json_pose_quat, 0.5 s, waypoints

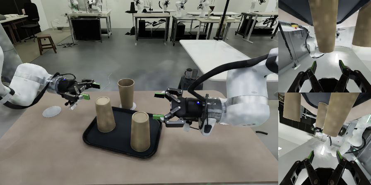R 349 -86 229, 16 99 -2, -93 14 -33, 87. L 475 156 205, -29 -96 -1, 96 -29 0, 87. Camera -85 -31 577, 83 -1 -56, -1 -100 0
{"right": {"position": [0.349, -0.086, 0.229], "rotation": [0.602, -0.548, 0.457, 0.357], "gripper": 0.087}, "left": {"position": [0.475, 0.156, 0.205], "rotation": [0.417, 0.572, 0.423, -0.566], "gripper": 0.087}}

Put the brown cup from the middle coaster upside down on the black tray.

{"right": {"position": [0.350, -0.086, 0.227], "rotation": [0.702, -0.701, 0.128, 0.013]}, "left": {"position": [0.479, 0.173, 0.226], "rotation": [0.416, 0.572, 0.423, -0.566]}}
